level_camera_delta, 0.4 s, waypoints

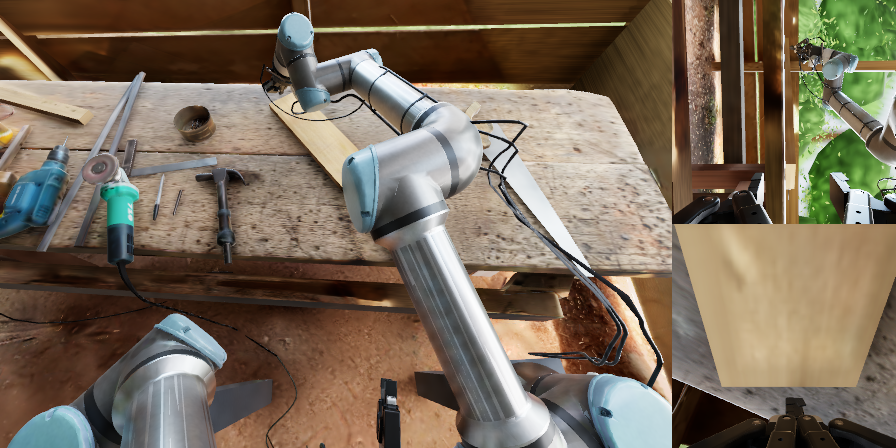R -197 608 796, -33 82 46, -81 0 -58, 0. L 89 642 -36, 11 0 99, 0 -100 0, 57. Camera 652, -2 89 45, 100 3 0

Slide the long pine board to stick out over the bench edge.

R534522502497508498499 L500500500500500500499
